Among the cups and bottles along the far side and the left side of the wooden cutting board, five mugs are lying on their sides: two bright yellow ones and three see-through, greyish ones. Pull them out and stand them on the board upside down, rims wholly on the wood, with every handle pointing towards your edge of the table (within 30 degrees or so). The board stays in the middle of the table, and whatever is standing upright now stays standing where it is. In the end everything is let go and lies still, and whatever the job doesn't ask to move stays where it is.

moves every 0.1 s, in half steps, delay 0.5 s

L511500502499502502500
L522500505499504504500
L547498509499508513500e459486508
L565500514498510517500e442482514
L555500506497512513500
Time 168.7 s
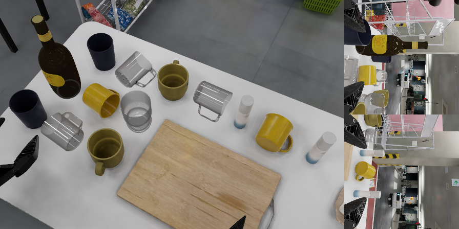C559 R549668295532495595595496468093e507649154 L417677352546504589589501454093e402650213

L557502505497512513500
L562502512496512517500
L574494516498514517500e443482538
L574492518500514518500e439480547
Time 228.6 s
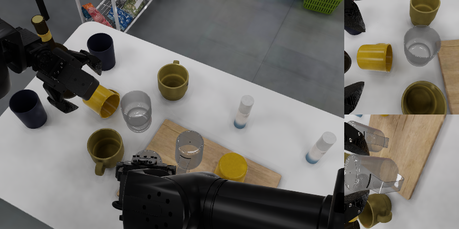C559 R487687326498584554400497501066e555589256 L450688378526594523445534424093e381603298

R503516497500500500490
R502512500
R502512501
R502510501e504526491
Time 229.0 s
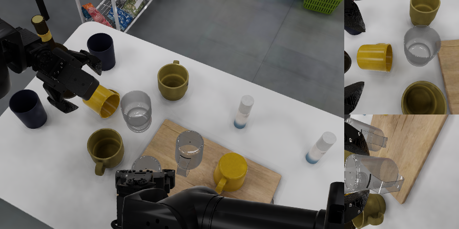C559 R487690326499582557400500497066e556595254 L450688378526594523445534424093e381603298

R500504502e506522490
R504502501
R504500501
R504500501
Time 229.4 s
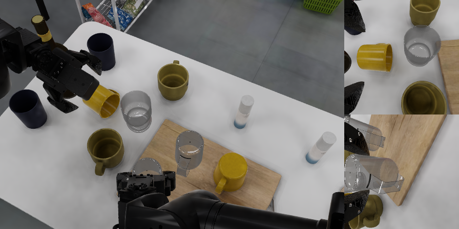C559 R488693325499582557400501497066e557600253 L450688378526594523445534424093e381603298

hold
hold
hold
hold
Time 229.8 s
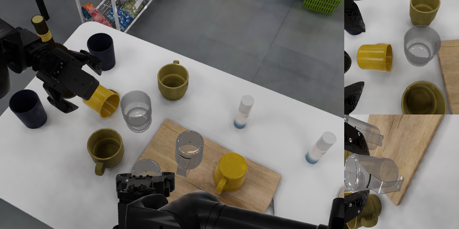C559 R487693325499582557400500497066e557603252 L450688378526594523445534424093e381603298

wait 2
R500504500 L502510501
R500508500 L505520505
R500510500 L512542507
R500510500e502526489 L516562507
R498506500e504530489 L516566507
R500508498 L516562507499500502500
R499506496498500500515 L512550507
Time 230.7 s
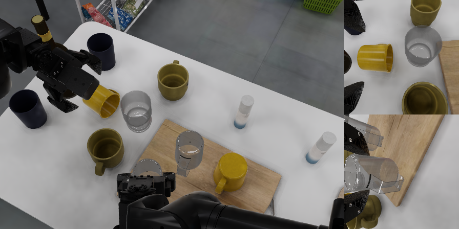C559 R488694325499582557400500498066e557604252 L450689379526594524445534424093e383604298

R501504496498500500515 L511544504
R501500494498500500514e506516490 L504528501500500500460
R501494494500500500507e507518488 L501516498498500500460
R497484488 L501506498498502500460
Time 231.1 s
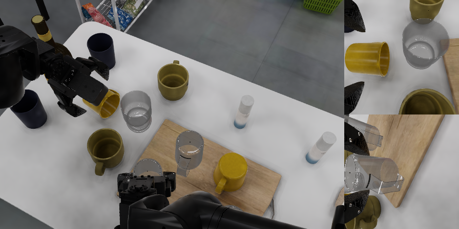C559 R488694326499582558400500498066e558607250 L453700381525594524445534424093e388609300

R498478482 L501502498500502500460
R498466476 L501494496500500500460
R502458475500502502500 L501484496500500500460
R503452477499504506512e528506481 L499466496500502500460
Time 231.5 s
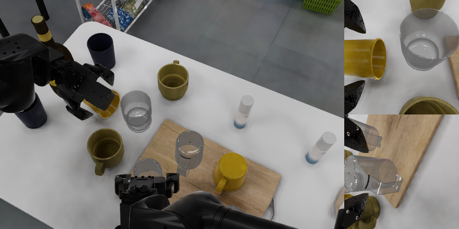C559 R488694325499582557400500498080e559608249 L454706382525594524445534423073e392612301

R505452476498508509512e529512477 L500448500502506500490
R508456480497512513510 L500438500504514499490
R506458482498514517505 L500436498503520497490
R513460487498518519500 L498444499503528497490
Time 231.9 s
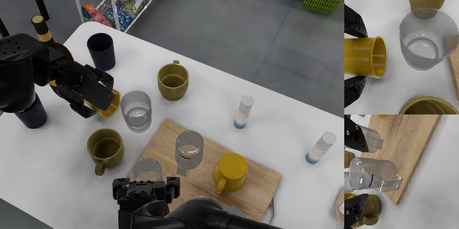C559 R488689320499582557400500498081e562608247 L454705381524594523445533424070e391611301

R513462487496518519500 L496450501506534499490e489488498
R516464488496518519500 L494456501506536499490
R516462490497518521500 L496456499505536497490
R516462488497520521500 L496460499508536498490
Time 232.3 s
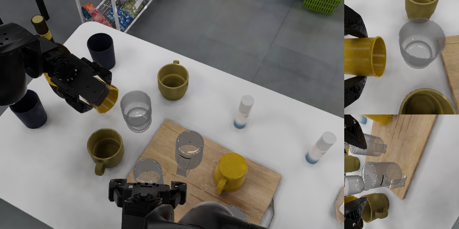C559 R490680317497583556401492507093e568609243 L454695380527594522438534429070e388607300

R516462488496520519500 L500460498510536498490
R511462487496518519500 L504464493509536496490
R514462491497518521500 L508468490509536494490
R514462491497518521500e517520469 L509470488509536494490
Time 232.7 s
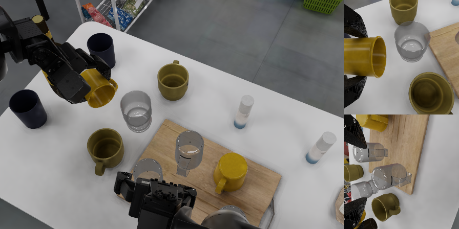C559 R493672314493583555404478520093e574610238 L454686379533593517422537449070e386604301

R516462488496520519500e514520470 L509470488509536496490
R513464487497520521500 L511472487509536496490
R514464489499518521500 L515472486511534493490
R514466491498516517500 L520476481513534493490
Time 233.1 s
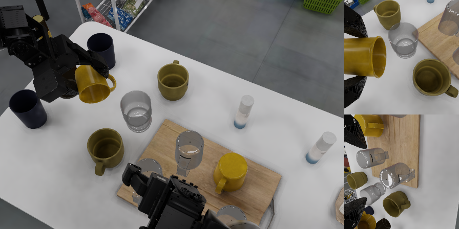C559 R497664312488583554412466534093e578612233 L455679377540591513413542475070e388602302

R512468491498516517500 L523480476513536493490
R510470491497514515500 L530484470512536491490
R510476491497512513500 L533484467512536491490
R507476494499510513500 L531486466513536493490
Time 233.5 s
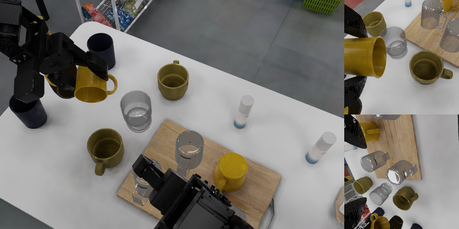C559 R500657310484582555424455546093e581615227 L456674373545589508411545501070e391600305

R507480494498510511500 L529484466515534492490
R506482492498510511500 L531484466514536491490
R506482492498510511500 L529488465512536491490
R507482494498508511500 L528490463513536493490
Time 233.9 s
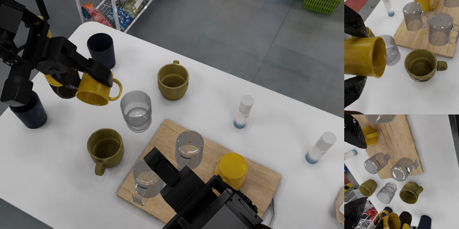C559 R502651308481581555434448554093e583616224 L461672368551586504417548528070e391598305

R507480494498508509500 L528490463513536493490
R507482496498508509500 L528490463513536493490
R505484495498508509500 L528492463515536492490
R505488497499506506500 L528492463514534491490
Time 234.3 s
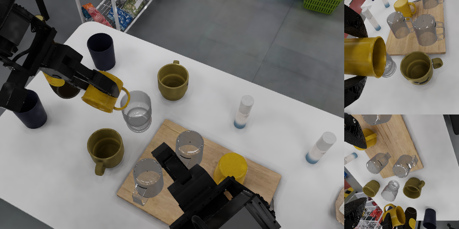C559 R504647307479581556443444560093e584617222 L467670362557582498430549552070e390597305

R501492496499504504500 L528496461514534491490
R501496498 L528498461516532490490
L527500459516532488490
L525500457516532488490
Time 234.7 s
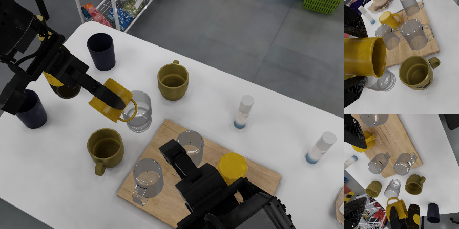C559 R506644307478580556450441564093e584618220 L473667355560580492449546573070e388597304

L525502457516532488490
L527500459516532488490
L525502459516532488490
L525500459516532488490
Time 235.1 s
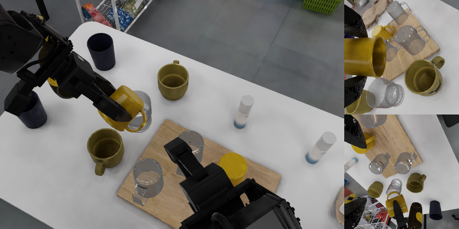C559 R506643306477580556452441565093e584618220 L479666348564575487472539588070e385596302

L525502459516532488490
L528500461516532488490
L528500461516532488490
L526498461515532486490
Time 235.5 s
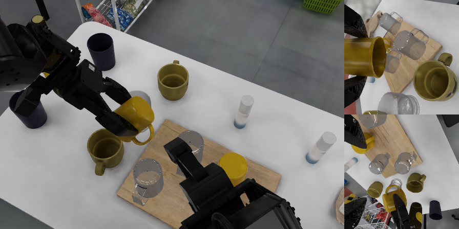C559 R506643306477580556452441565093e584618220 L485665341567571481496529596070e383597300

L524498463515530486490
L519498469515530486490
L519496469515530484490
L517496476515530484490e510524500
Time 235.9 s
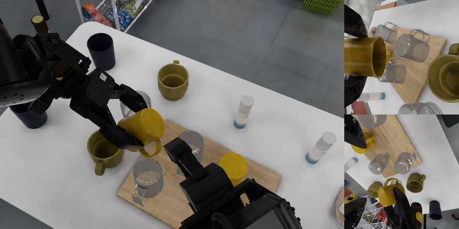C559 R506643306477580556452441565093e584618220 L491664334569568474521515597070e382598300

L515498476515530486490e513526501
L518492479515528484490
L518490479514528482490
L518492479514528482490
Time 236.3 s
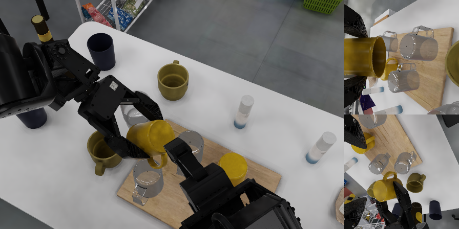C559 R506643306477580556452441565093e584618220 L496662327570564467543500590070e383601300

L518494479514528482490
L518494479514528480490
L518494479514528480490
L516496482514528480490
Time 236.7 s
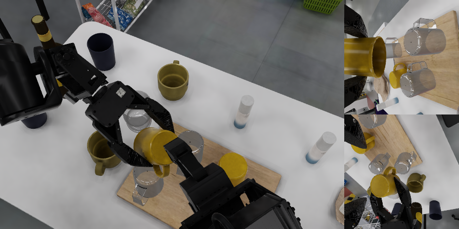C559 R506643306477580556452441565093e584618220 L499661322568560459561484578070e386605300

L517496484512524483490
L512498491507514488490
L510498491506512490490
L508498492508514490490
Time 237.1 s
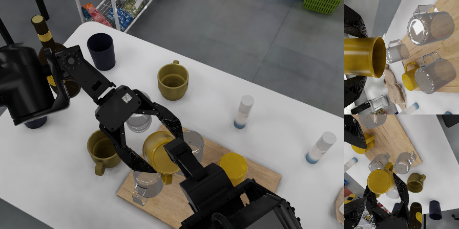C559 R506643306477580556452441565093e584618220 L502660317567556450572467560070e391608302

L512496491507514488490
L509498494504510491490
L507498494504510493490
L508498492506512492490
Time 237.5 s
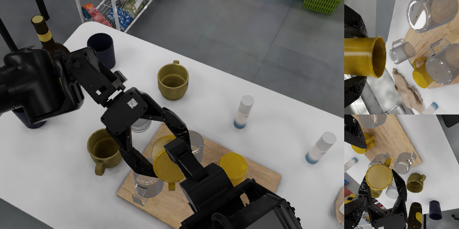C559 R506643306477580556452441565093e584618220 L504659314565553445576456547070e396612303

L507498496503508495490
L504498501
L501498504
L502496501
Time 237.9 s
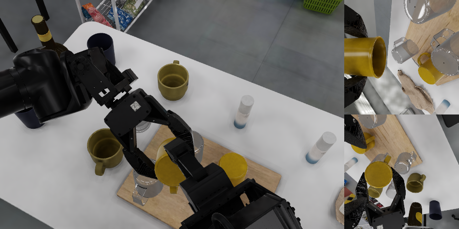C559 R506643306477580556452441565093e584618220 L506658312563551442577448538070e400614304

L502496501
L502498501
L500498502
hold
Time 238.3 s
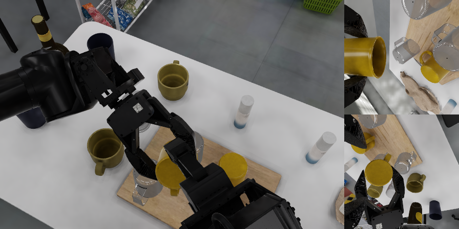C559 R506643306477580556452441565093e584618220 L507658311562551440577446534070e402615304

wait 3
R497508505
R494516510
R489532521
R484544528
R485548530
R486546528
R489540525
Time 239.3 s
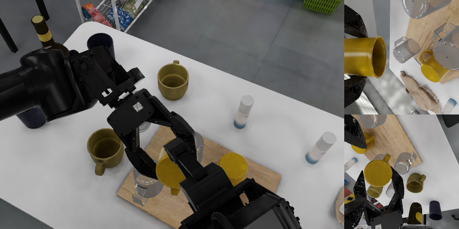C559 R506644307477580556452441565093e583619220 L507658312562550440577446534070e402615304

R492534520
R494520512500500500460
R497510505500500500460
R497504503500500500460
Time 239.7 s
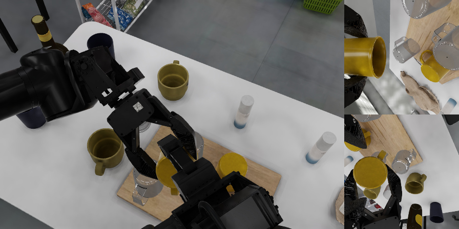C559 R503652313477580556452441565093e581621222 L507658312562550440577446534070e402615304

R499504504500500500460 Le499490504
R500504502500500500460 Le499490504
R500504500500500500460
R500504500500500500460 L501498498500500498523
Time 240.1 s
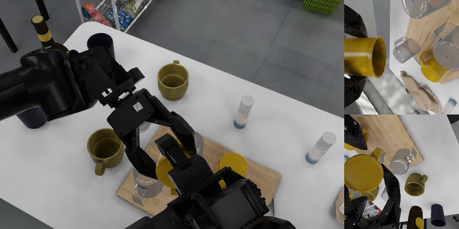C559 R502657315477580556452441565072e579622223 L507658312562550440577446534070e402615304

L500498500500500498523
L500498500502500500521
L497504503500500502511
L491498506
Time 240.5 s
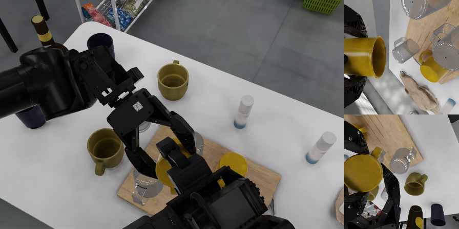C559 R502657316477580556452441565069e579622223 L507658312562551440577447535070e402614305

L486494511
R506504492499502502490 L475482524
R513508485495504503490 L464474537
R523522474487508507490 L456468547
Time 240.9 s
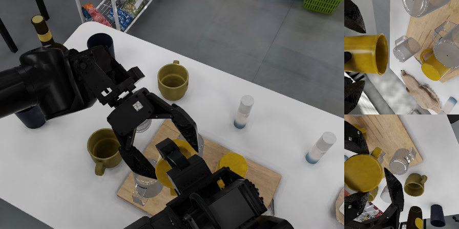C559 R501657315477580555452441565069e579622223 L507657312562550440577446534093e402614305

R529534466482510510490 L454466550
R523528476487508507490 L469476534e491474506
R519538483484510510490 L478482528e494474508
R517556484475514516490 L473486525
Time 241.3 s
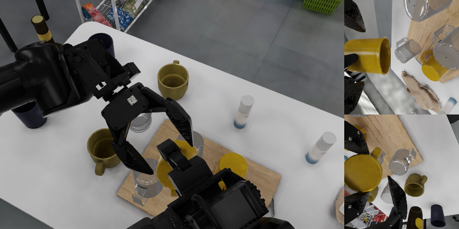C559 R503658314477580555453441566069e580623222 L502654315562550439577446534093e401612305

R517544492482512510490 L480494519
R507542504481512508490e481522505 L492498508
R498556509474514512490
R497546505480510511490
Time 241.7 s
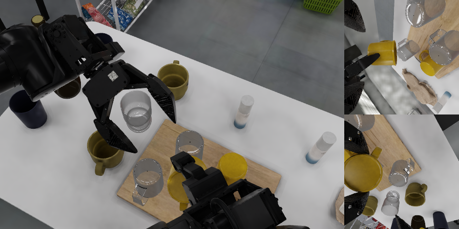C559 R506665309474584547461446575069e581625217 L496648322562550440576445534093e400609306

R497540507479510509490 Le497482505
R496548509472514513490 Le497480507
R497550507466516514490 L497506503
R501542504466516514490
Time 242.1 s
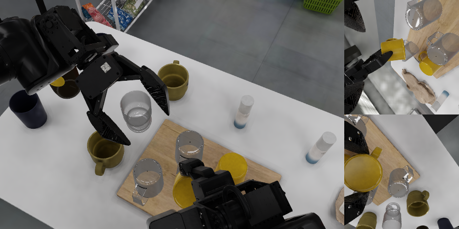C559 R509676309471589535473457586069e578628217 L493647325562550440577446534093e400607307

R500532502468514512490
R502526501468514512490
R500522502471512509490
R501520504479510507490 Le499482504
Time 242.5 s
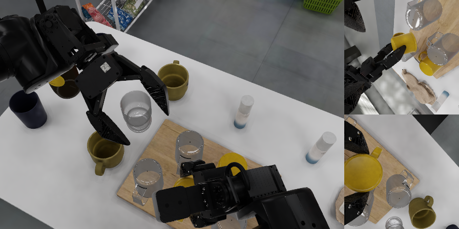C559 R508685309466592521484472595069e573630222 L493647325562550440577446534093e400605307

R499512502489506505490 Le499482504
R498510500494502501490 L496502501
R496510501496500501490
R496512499497500503490
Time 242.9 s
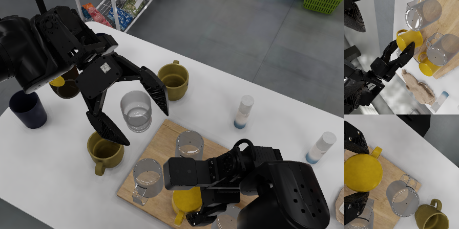C559 R509692309460592504494493600069e568631227 L493647325562550440577446534093e400604307

R498510499
R496510501e503494505
R496510501e503492505
R502506500 Le501486504
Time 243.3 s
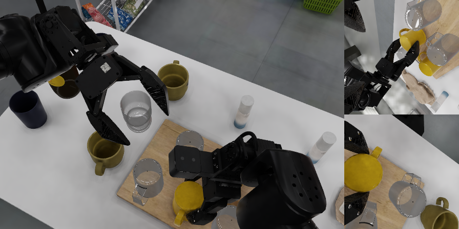C559 R509695309458591500497499600069e565631230 L493647325562550440577446534093e400603308

Le501486504
L498504500
hold
hold
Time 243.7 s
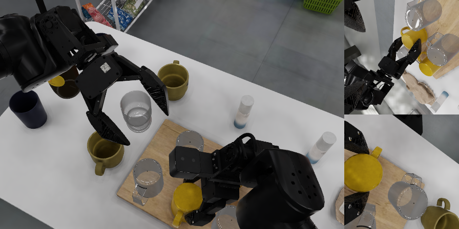C559 R508697309457590499497500600069e565631230 L493647325562550440577446534093e400602308

hold
hold
hold
hold
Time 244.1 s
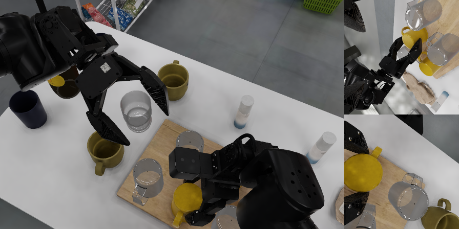C559 R508697309457590499497500600069e565630230 L493647325562550440577446534093e400601309

hold
R500506500
R500510500
R500512500
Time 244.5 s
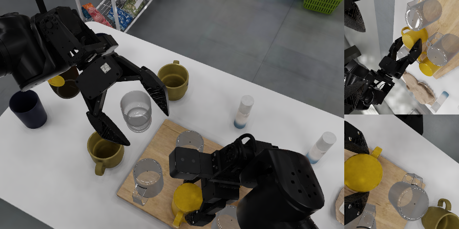C559 R508697309457590499497500600069e565630230 L493647325562550440577446534093e400601309

R500514500
R500514500
R500516500
R500514500500502498516
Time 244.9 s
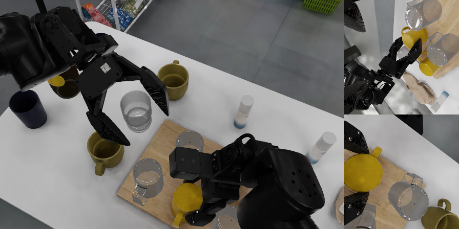C559 R508697309457590499497500600069e565630230 L493647325562550440577446534093e400601309

R500510500500502498516
R504502499500502498514
R502484500500500500507e513486503
R511464502e521478503
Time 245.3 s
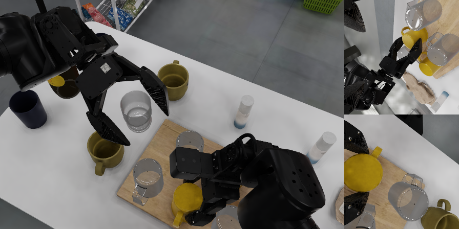C559 R508698309457590498496500600070e565630230 L493647325562550440577446534093e400601309

R519450504
R523436503
R523428503
R520436506
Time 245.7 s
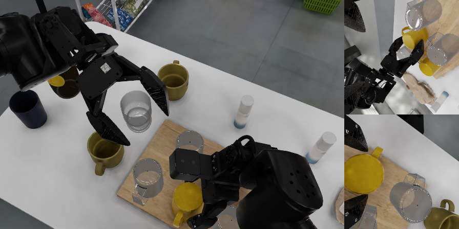C559 R509698309457590498498501600084e566629230 L493647325562550440577446534093e400601309

R515450505
R509474502
R502488501
R496496499
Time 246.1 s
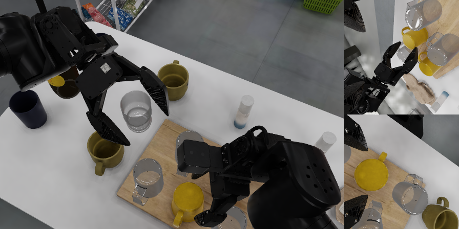C559 R514687309458591498498501600085e570625231 L493647325562550440577446534093e400601309

R496498499
hold
hold
hold
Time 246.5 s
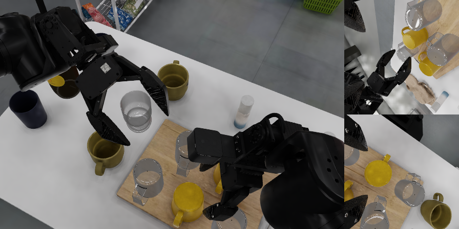C559 R516681310458591499498500600085e572623231 L493647325562550440577446534093e400601309

hold
hold
hold
hold
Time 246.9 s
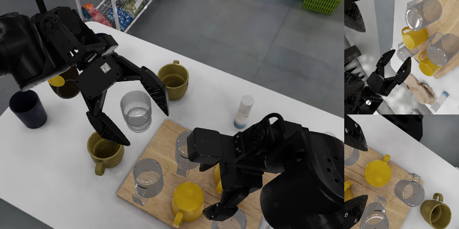C559 R516681310458591499498500600085e572623231 L493647325562550440577446534093e400601309

hold
hold
hold
hold
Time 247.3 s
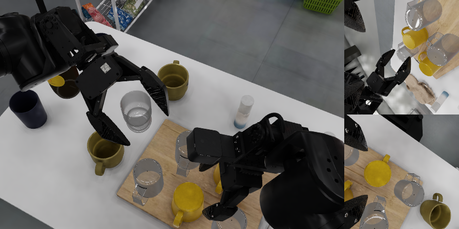C559 R516681310458591499497500600085e572623231 L493647325562550440577446534093e400601309

hold
hold
hold
hold
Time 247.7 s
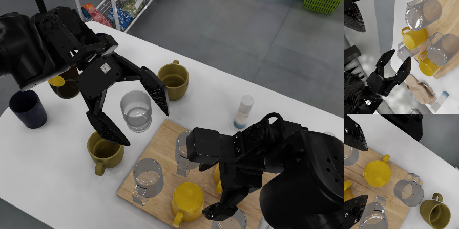C559 R516681310458591499497500600085e572623231 L493647325562550440577446534093e400601309

done
